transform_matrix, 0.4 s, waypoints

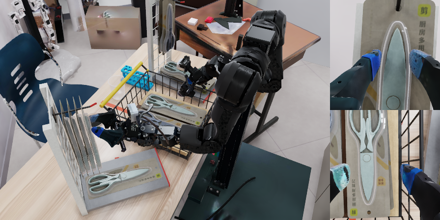R 246 -74 171, 61 -1 -79, 1 -100 2, 62. L 336 354 343, 50 61 62, 74 -67 6, 35. Camera -96 742 965, 32 -62 -72, -89 -46 0
right matrix: 0.793 0.013 0.609 0.246 0.024 -1.000 -0.010 -0.074 0.609 0.022 -0.793 0.171; gripper: 0.062
left matrix: -0.451 0.741 0.498 0.336 -0.426 -0.669 0.609 0.354 0.785 0.062 0.617 0.343; gripper: 0.035

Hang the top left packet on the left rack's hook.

right matrix: 0.897 0.017 0.441 0.216 0.028 -0.999 -0.019 -0.049 0.441 0.030 -0.897 0.127
left matrix: -0.450 0.741 0.499 0.336 -0.425 -0.669 0.610 0.354 0.785 0.063 0.616 0.343; gripper: 0.013
